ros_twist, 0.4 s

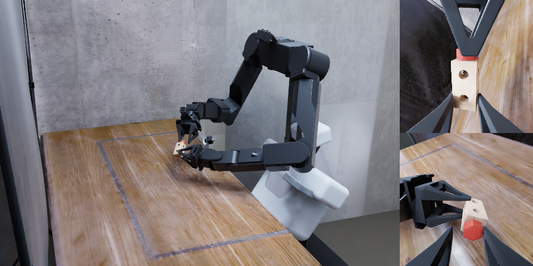R 440 -9 140, 48 71 -52, 79 -60 -9, 38. L 469 45 106, 65 -76 -2, -43 -35 -83, 31. Camera 999 1681 824, -33 -88 -34, -94 35 0

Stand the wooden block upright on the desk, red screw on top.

right_twist: {linear: {x: -0.003, y: 0.000, z: -0.005}, angular: {x: 0.00, y: 0.00, z: -0.01}}
right_gripper: {position: 0.000}
left_twist: {linear: {x: -0.003, y: -0.002, z: 0.000}, angular: {x: 0.01, y: 0.00, z: 0.01}}
left_gripper: {position: 0.000}
